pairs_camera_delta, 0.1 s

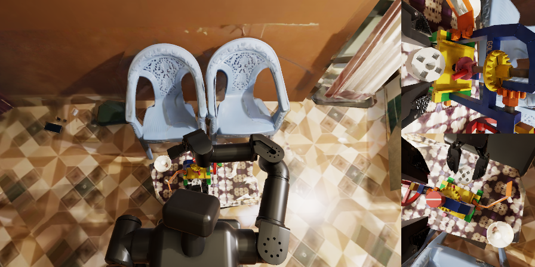R -27 124 1120, -1 43 90, -43 -82 39, 55. L -24 303 1275, -5 -41 91, 99 -10 1, 59. Camera 1405, -1 -43 -90

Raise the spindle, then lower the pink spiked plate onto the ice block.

R: position x=+0 y=+3 z=+5 rotation rx=+0.1 ry=+0.0 rz=-0.1 grip=-1 | L: position x=+0 y=-2 z=-1 rotation rx=+0.1 ry=+0.1 rz=-0.1 grip=-42
